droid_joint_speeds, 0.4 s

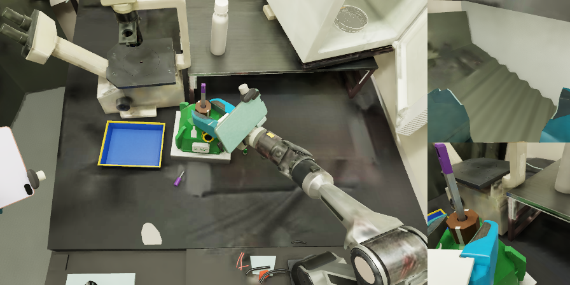R joints 16 83 -43 -52 -29 -179, 434 -53 182, 78 55 -30, 58 -82 -1, 49. L joints 33 69 -68 4 57 -116, 300 474 170, 48 30 -82, -84 -12 -54, 25. Camera -2 10 846, 45 -10 -89, -12 -99 5

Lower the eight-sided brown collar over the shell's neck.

[0.00, 0.00, 0.00, 0.00, 0.00, 0.00, 0.73, 0.00, 0.00, 0.00, 0.00, 0.00, 0.00, 0.81]
